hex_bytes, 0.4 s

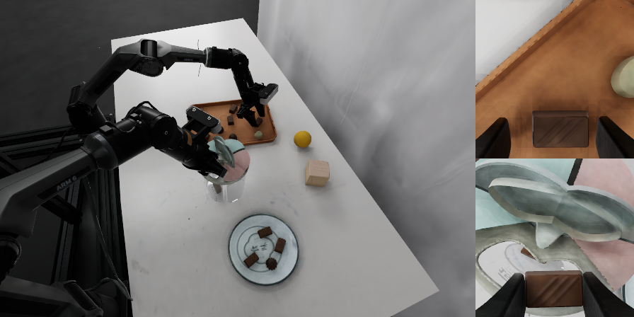R -68 509 335, 33 91 26, 78 -11 -62, 35. L 74 659 635, 34 91 -23, -53 -1 -84, 53. Camera 681, 0 82 57, 100 0 0

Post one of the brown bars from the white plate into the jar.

8008008007FD7FE80A8407FE8068048027FD7E6BE6
